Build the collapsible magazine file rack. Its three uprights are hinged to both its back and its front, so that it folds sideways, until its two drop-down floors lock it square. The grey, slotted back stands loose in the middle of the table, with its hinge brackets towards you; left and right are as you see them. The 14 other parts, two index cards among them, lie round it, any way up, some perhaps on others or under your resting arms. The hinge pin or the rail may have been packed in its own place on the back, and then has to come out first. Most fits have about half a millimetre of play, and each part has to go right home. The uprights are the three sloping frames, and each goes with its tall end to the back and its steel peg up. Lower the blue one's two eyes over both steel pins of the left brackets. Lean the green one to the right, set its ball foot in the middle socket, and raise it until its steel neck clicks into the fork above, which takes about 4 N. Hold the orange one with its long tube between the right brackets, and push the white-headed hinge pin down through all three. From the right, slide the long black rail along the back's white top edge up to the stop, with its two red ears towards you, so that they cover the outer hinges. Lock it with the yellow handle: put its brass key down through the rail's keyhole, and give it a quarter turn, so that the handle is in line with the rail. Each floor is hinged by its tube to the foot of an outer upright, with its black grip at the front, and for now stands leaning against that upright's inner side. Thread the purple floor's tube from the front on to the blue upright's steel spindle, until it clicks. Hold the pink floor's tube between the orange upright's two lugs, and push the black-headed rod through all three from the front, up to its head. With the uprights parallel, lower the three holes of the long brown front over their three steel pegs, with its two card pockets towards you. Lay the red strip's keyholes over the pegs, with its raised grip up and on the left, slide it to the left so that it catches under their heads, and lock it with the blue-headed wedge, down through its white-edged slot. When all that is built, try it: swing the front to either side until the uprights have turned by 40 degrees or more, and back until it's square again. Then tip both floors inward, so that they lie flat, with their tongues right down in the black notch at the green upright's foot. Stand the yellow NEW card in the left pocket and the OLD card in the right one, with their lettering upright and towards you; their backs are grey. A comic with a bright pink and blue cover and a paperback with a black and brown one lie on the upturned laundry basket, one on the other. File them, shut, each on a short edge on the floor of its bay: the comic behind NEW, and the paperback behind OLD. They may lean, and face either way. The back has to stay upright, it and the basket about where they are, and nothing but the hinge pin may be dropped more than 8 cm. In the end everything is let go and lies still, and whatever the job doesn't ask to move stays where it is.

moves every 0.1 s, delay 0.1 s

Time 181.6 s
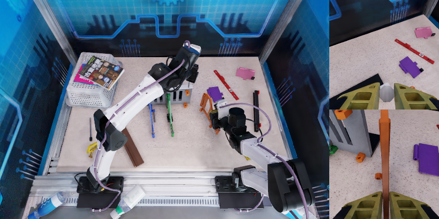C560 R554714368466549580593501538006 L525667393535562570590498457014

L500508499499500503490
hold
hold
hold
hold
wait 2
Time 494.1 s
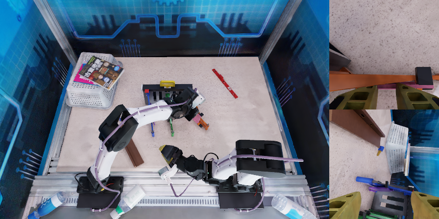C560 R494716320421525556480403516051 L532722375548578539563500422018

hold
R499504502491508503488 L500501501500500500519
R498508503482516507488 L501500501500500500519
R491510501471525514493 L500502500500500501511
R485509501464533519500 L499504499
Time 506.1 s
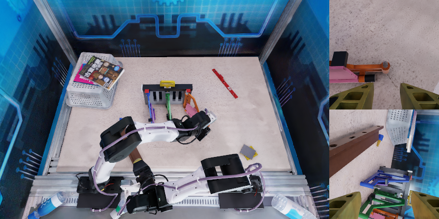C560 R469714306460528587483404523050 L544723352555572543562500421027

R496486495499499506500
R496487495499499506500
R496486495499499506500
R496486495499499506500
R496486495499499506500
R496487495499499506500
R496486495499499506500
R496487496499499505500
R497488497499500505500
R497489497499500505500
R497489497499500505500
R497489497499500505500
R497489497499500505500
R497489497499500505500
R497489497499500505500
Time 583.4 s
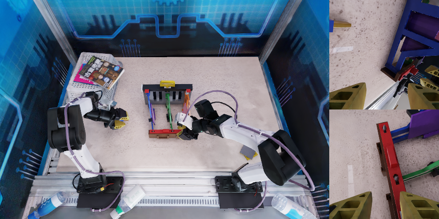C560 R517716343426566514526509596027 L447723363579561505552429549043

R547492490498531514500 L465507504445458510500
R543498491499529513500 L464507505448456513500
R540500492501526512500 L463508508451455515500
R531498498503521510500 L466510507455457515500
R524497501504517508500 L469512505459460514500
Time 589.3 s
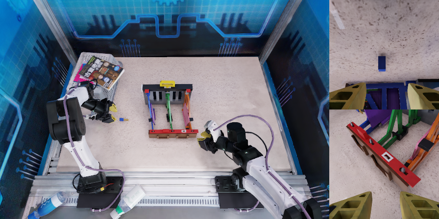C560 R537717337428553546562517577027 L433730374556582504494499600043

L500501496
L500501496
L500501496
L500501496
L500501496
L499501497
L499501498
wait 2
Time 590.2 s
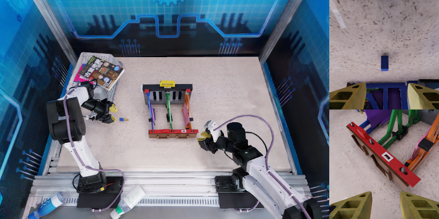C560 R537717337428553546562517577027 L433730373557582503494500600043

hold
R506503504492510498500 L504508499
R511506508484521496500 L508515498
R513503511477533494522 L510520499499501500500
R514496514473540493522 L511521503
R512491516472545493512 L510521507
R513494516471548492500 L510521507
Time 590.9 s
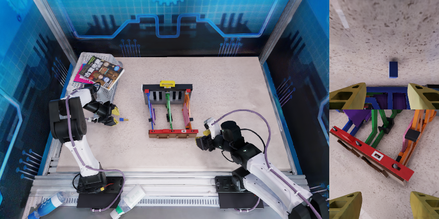C560 R537714340448569551584530545049 L437735371557582500496503600043

R508499514473543492500 L506516507
R504501513477539492500 L503511508
R502510513483530493500 L501508508502498500500
R499514514488522494500 L501507506
R501518511492513495500 L501507505
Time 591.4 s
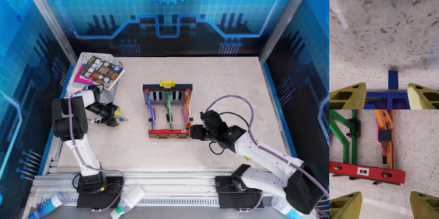C560 R534718345472585544595530504049 L438737372556583501495502600043

R500517510496507496500 L501507504
R498506509500503498500 L501506504
R498501509 L501506504
R500499506 L501506504
R501500505 L501506504
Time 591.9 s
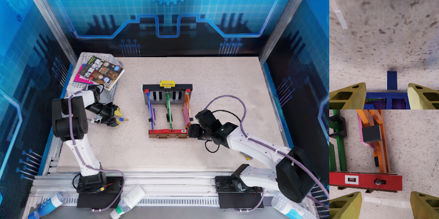C560 R533721346473586543596529500049 L438737372556583501495502600043

R502500504500502497500 L501506504
R502501504500502497500 L501506504
R503501504500501497500 L501506504
R502500504501501497500 L501506503
R502500504501501497500 L501504502
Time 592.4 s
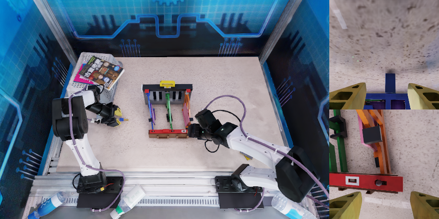C560 R533721346474586543596529500049 L438738373556583502494502600043

R502500504 L501501501
R502500504501501497500
R503500504500501497500
R503500504500501497500
R503500503500501497500
R502500503
R502500503
R502500503500501497500
R502500503
R502500503500501497500
R502500503500501497500
R502500503500501497500
R503500503500501497500
R503500504500501497500
R503500503500501497500
R502500503500501497500
R501501504500501497500 L500500500500500500460
R501503505500501497500 L500500500500500500460
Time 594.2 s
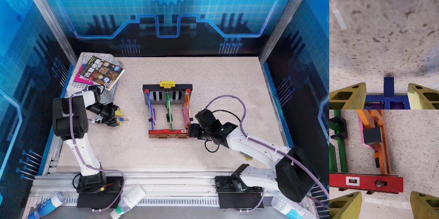C560 R533721347474586543596529500049 L438738373556583502494501600021

R501504506500501497500 L500500500500500500480
R501504507501501497500 L500500500500500500492
R501504507501501497500 L500500501501500500492
R501505507501501497500 L500500501501500500492
R501506506500501497500
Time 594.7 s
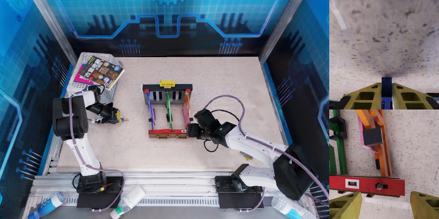C560 R532723348474586543596529500049 L438738373556583502494501600009

R501507506500501497500
R502507505500501496500
R502507505500501496500
R502507505500501496500
R502507506500501496500
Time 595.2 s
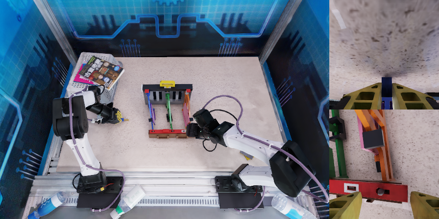C560 R532724348474586543596529500049 L438738373557582502494501600009

R503506505501501497500
R503504504501501497500
R504503503501501497500
R505504502500501496500
R505504502500501496500
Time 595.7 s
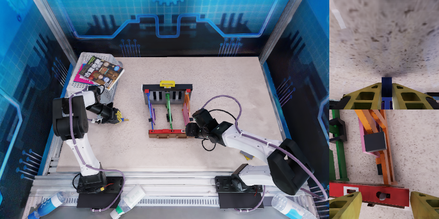C560 R531725349473586543596530500049 L438738373557582503494501600009

R505504502500501496500
R505504502500501496500
R505504502500501496500
R505504502500501496500
R505504501500501496500
R503502501
R502501500
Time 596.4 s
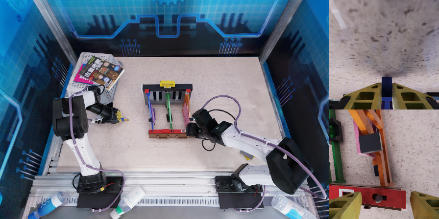C560 R532725350476587544596527499049 L438738373557582503494501600009

hold
hold
hold
R501501500499500499491 L500492500
R501501500499500500491 L500484499
R501500499499499500485 L500473500
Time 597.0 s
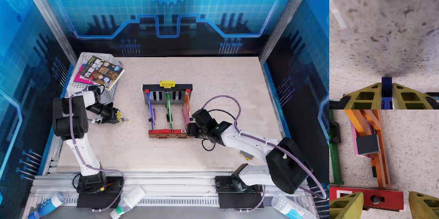C560 R532726350477587544596526499039 L438738373557582503494501600009

R500499499499499500490 L500463499
R500499499499499500487 L500459500
R500499499499499500492 L499460502
R500499499499499500495 L500470500
L500479498
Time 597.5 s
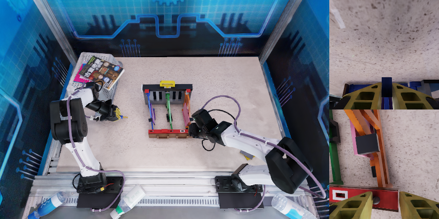C560 R532726350477587544596526499026 L438730373556583504494499600010

L500484498
L500484500
R500500499499499500507 L499485501
L499486502
L500489501
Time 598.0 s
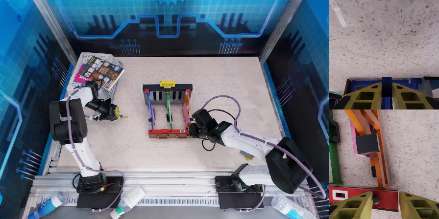C560 R532726350477587544597526499026 L438729373556583502494501600010

L500489501
L499489502
L499489502
L499489502
L499489502
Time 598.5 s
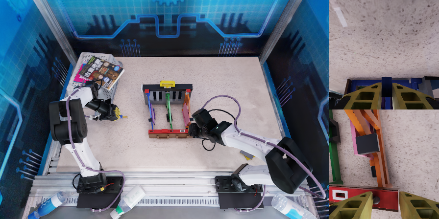C560 R532726350477587544597526499026 L438728372556582502494502600010

L499489502
L499491502
L500494500
hold
hold
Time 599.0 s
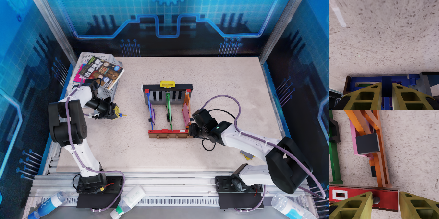C560 R532726350477587544597526499026 L438726373556583503494500600010

hold
hold
R500499500500500500522 L506497499506508498492
R500500500500500500522 L513493498513517497492
R499499501501500500514 L523487494523528496492
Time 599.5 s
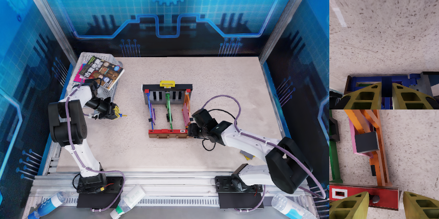C560 R533726349477588542597525499047 L439725373556583503498497600010

R498498503 L532483490529536495492
R498498503 L538482487533541493492
R498498503 L539481488535544493492
R501491497501501500500 L539482489537544493492
R505484492500500499500 L539481489537544493492
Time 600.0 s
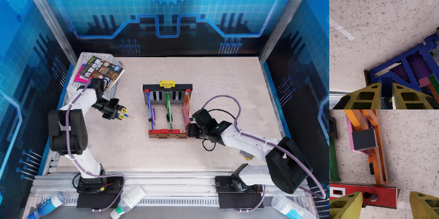C560 R533726349478588542597525499048 L451716367560580504543464583010

R506478487501496499500 L539480490538544493492
R505474486503493501500 L538480491539544493492
R499471486511481504500 L538480492540543494492
R493469488518470507500 L539481493540543495492
R491475485526460510500 L540482496540543496492
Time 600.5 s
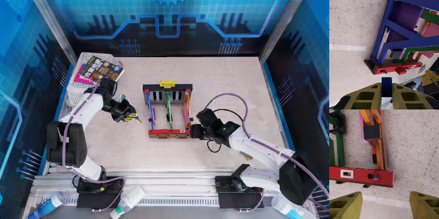C560 R535715344467583545594527519048 L466707359565576503574437524010

R492485482530454511500 L541484497541543497492
R493494484532456511500 L543487500541542497492
R491494487533459511500 L545487503543542498492
R491496492530466511500 L548490506544541498492
R492497495526473510500 L550492509545541498492
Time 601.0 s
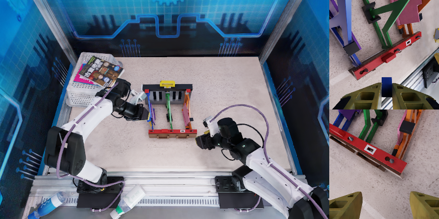C560 R538717337442567546576525560048 L480704353566575499570438464009

R492496498521480508500 L553493512547540497492
R492494499517485507500 L556494513547540496492
R492491501514489506500 L559498513547540496492
R493491502511493505500 L562502512546540496492
R493493502509495504500 L560509509542537496492
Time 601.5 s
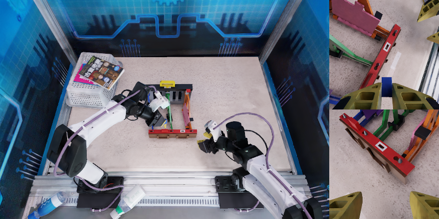C560 R538718336432558544565520574048 L499703349567574500536467413009

R494494502507496504500 L558512506538534496492
R495495502506497504500 L547519506529526496492
R495496502506498504500 L538523508522520496492
R496496502506498504500 L525523511515511495492
R496497502505499503500 L517524512510506495492
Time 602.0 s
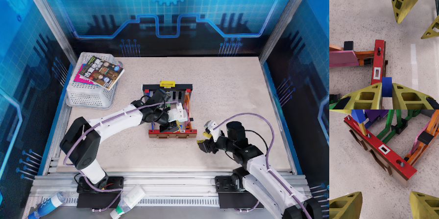C560 R538717336431557544563519575048 L512711346567574498505492400009

R496496502505499503500 L512518510507503496492
R497496502505499503500 L510516508505502497492
R497496502505499503500 L509514507504502497492
R497496502505499503500 L508513506504502497492
R496497502505499503500 L507513505503502498492
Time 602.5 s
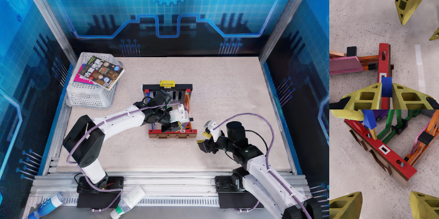C560 R538717336430557544563519575048 L513712348569573500504496400010

R497497502505499503500 L507514504503502498492
R497497502505499503500 L507514504503502498492
R497496502504499503500 L507514504503502498492
R497496502504499503500 L507514504503502498492
R497496502504499503500 L507513504503502498492
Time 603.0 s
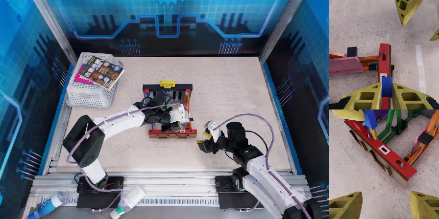C560 R538717336430556544563518576048 L513712348569573500504496400009

R497496502504499503500 L507513504503502498492
R497496502504499503500 L507513504503502498492
R497496502504499503500 L507513504503502498492
R497496502504499503500 L507513504503502498492
R497497502503499502500 L506511504502502498492
R498497502 L506505504502502498492
R499498502 L505499504503501497492
L505496504503501497492
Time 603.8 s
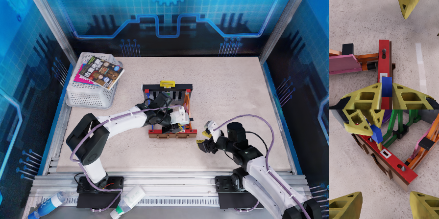C560 R537717336428553545561517577048 L514716348568573499502497400009

L505496503502501497492
L504496503
L504496503
L504496503
L504496503
L504496503
L504497502
L503497502
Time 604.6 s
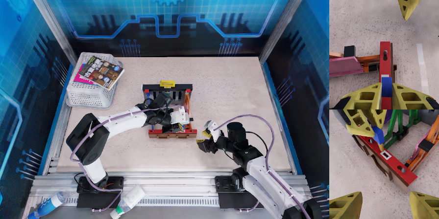C560 R537716337428553545561517577048 L514716349569573500502498400009

L502497501
L502498501
L502498501
L502499500
L502501500
L502502500500501499492
L502504499
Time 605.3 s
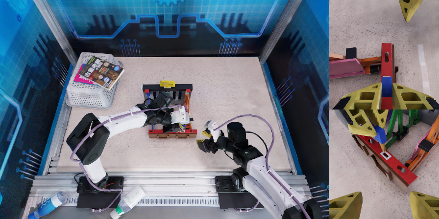C560 R537716337428553545561517577048 L515716349569572501502499400009

L501505498500502499492
L501505498
L500504497
L500503497
L500502497
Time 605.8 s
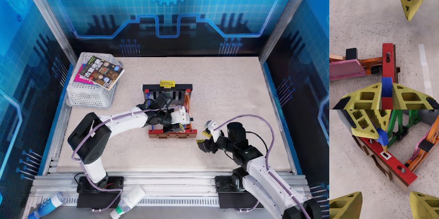C560 R537716337428553545561517577048 L515717349569572501501500400009

L500502497
L500502497
L500502497
L500502497
L500501497
L500500498
hold
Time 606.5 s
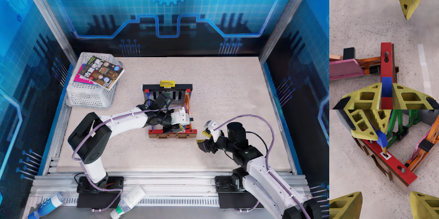C560 R537716337428553545561517577048 L515718349570572500500499400009

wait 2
L500501500
L500502500
L500503500
L500504500
L500505500
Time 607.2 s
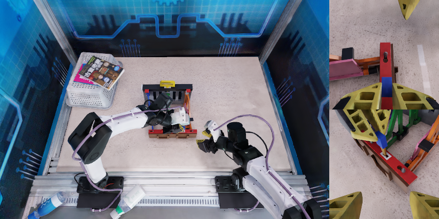C560 R537716337428553545561517577048 L515718349570571499500499400009

L501504500
L501504500
L501504500
L501503500
L500502500
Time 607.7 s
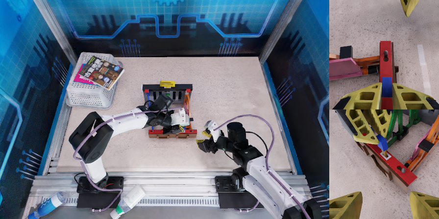C560 R537716337428553545561517577048 L515720349570571499500499400009

hold
hold
hold
L500503500
L500505500
L500507500
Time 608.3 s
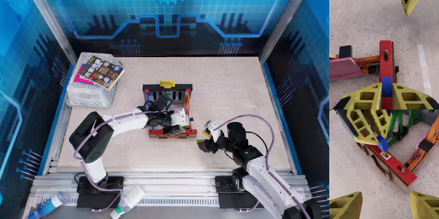C560 R537716337428553545561517577048 L515721349570571499500499400009

L501508500
L501508500
L501508500
L500508499
L500508499
